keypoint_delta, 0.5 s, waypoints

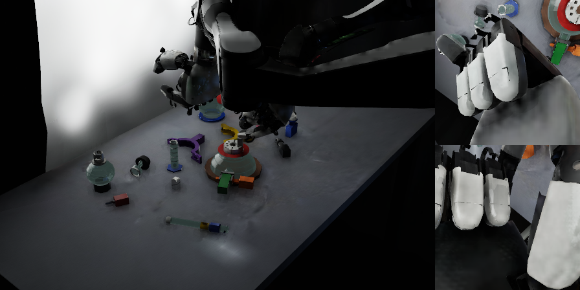R 61 627 1129, -27 96 9, 17 -4 99, 22, tips 44 98 68, 46 49 73, 27 74 5, 40 74 -9, 51 73 -27. L -118 495 1111, -95 29 9, 29 95 -10, 27, tips 35 -99 69, 35 -46 70, 12 -75 5, 24 -76 -10, 38 -77 -26. Camera 737, 0 51 86, 100 0 0

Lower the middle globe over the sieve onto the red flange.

R485482550469492520499490535t500502501i500498501 L500500500502506499498495500t500501500i500499500
